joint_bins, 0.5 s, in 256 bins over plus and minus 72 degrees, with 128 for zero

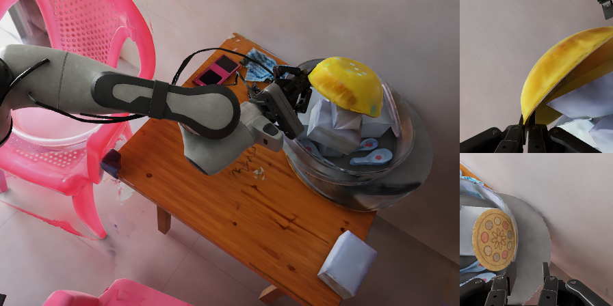R joints 25 -21 -33 -136 -17 143 -12, 550 -567 363, 45 -6 -89, 19 -97 16, 36. L joints -5 86 -75 -79 -152 132 -88, 595 -234 284, 70 -67 25, -44 -67 -60, 5. Camera 0 0 864, 51 -9 -86, 9 -98 16

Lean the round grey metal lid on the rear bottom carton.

128 128 128 128 128 128 128 103 128 128 128 128 128 127 128 86
